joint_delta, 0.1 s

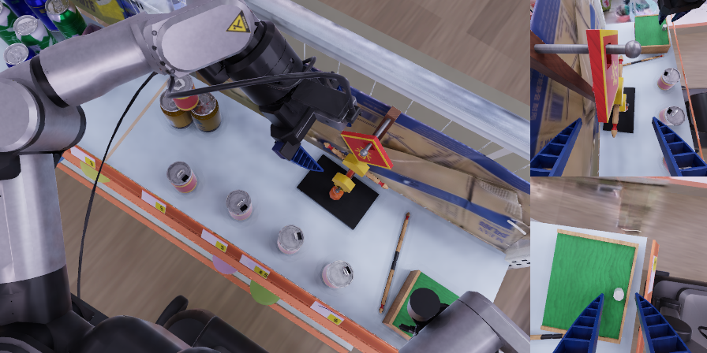R joints -107 -86 96 -132 -92 86 60, 288 -307 78, 6 -34 -94, -99 -15 0, 40. L joints 69 157 97 -73 -38 -69 -28, 458 36 255, 4 -67 -74, -100 2 -8, 87. Camera 201 4 843, 25 15 -96, 52 -85 0

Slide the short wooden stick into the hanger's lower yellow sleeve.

R500500500500500500500501 L509517495540543482503501
